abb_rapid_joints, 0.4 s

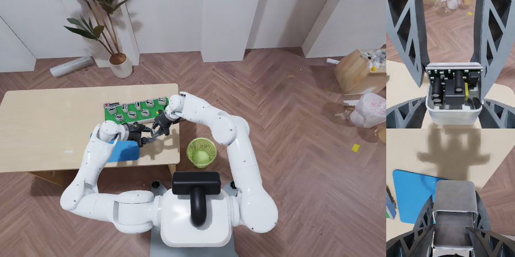R joints 15 -102 -50 -53 -85 0 -51, 427 221 199, -18 61 -77, -95 -32 -3, 37. L joints 72 -25 -66 -90 -30 14 -65, 421 237 155, 23 -73 -64, -95 -30 0, 46. Camera -83 3 1227, 46 1 -89, 0 -100 -1
T_ROB_R: MoveAbsJ [14.8,-102.0,-50.2,-53.3,-85.2,0.5,-50.7], vmax, fine, tool0;
T_ROB_R: g_MoveTo 36.5;
T_ROB_L: MoveAbsJ [72.2,-25.3,-66.2,-90.3,-30.1,13.9,-65.5], vmax, fine, tool0;
T_ROB_L: g_MoveTo 46.4;

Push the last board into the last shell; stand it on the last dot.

T_ROB_R: MoveAbsJ [13.2,-101.3,-48.4,-52.8,-88.0,-0.2,-50.3], vmax, fine, tool0;
T_ROB_R: g_MoveTo 29.5;
T_ROB_L: g_MoveTo 40.0;
